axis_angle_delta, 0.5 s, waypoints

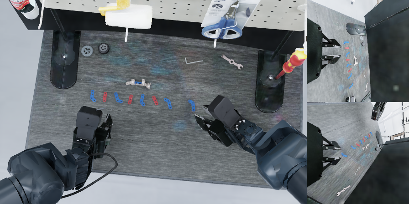R 531 -97 46, 42 56 -72, 80 -59 1, 25. L 487 173 85, 69 -11 -71, -16 -99 0, 26. Camera 258 17 1245, 24 2 -97, 9 -100 0

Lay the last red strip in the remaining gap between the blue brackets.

right position: -2.3 -10.4 0.3; rotation: -0.19 0.13 0.97 18.3; gripper: 2.6
left position: 0.0 0.0 0.0; gripper: 2.6
